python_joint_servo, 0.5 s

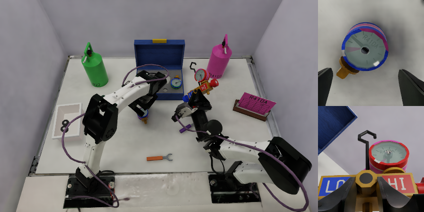R joints 44 72 18 70 30 -61, 314 -148 241, 94 24 23, -3 -63 77, 22. L joints -40 122 105 -75 -24 -95, 343 81 76, 23 34 -91, 83 -56 0, 71. Camera -173 20 939, 52 -1 -85, -2 -100 0
right.servo_j([0.775, 1.254, 0.316, 1.223, 0.515, -1.065])
right.gripper.move(0.022)
left.servo_j([-0.700, 2.136, 1.828, -1.305, -0.417, -1.653])
left.gripper.move(0.071)

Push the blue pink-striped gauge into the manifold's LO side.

right.gripper.move(0.000)
left.servo_j([-0.670, 2.145, 1.711, -1.158, -0.416, -1.640])
